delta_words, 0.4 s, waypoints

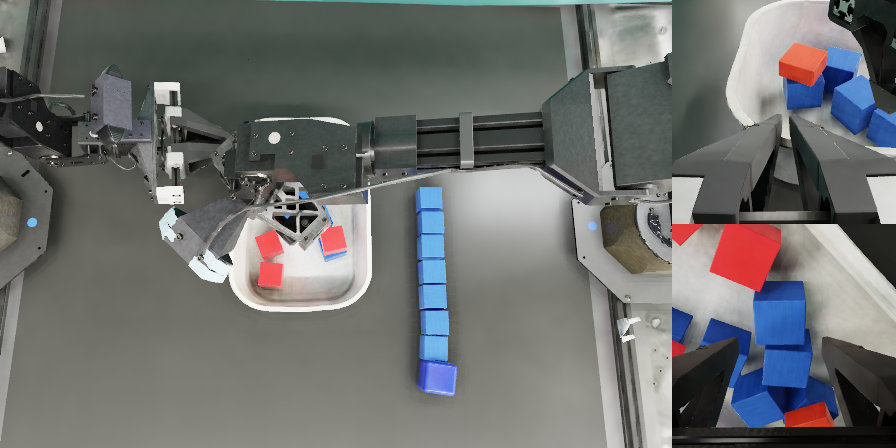R -54 609 153, 0 100 1, -73 -1 69, 44. L -119 601 235, 97 24 9, 10 -1 -100, 0. Camera 677, 4 98 21, 100 -4 0

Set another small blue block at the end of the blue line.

R down 41 near 1 tipaway 0 close 2 L down 5 near 3 cw 1 tipleft 1
